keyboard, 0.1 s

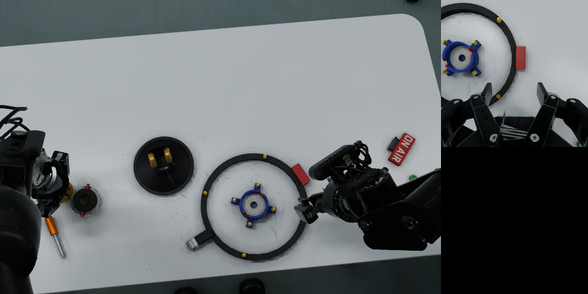R 193 965 192, -20 94 28, 84 1 54, 71. L -325 992 201, -3 100 3, 22 -2 98, 11. Camera 1044, 0 96 29, 100 0 0

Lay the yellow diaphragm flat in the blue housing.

R> d8 r1 w1 L> r4 x11
